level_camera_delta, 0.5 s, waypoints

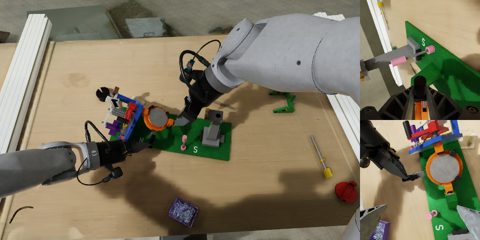R 6 524 292, -51 85 -8, 33 29 90, 83. L -104 644 247, 83 43 36, -49 87 9, 13. Camera 757, 0 89 46, 100 0 0

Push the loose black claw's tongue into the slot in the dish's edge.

R500500500500500500500 L500500503500500500487
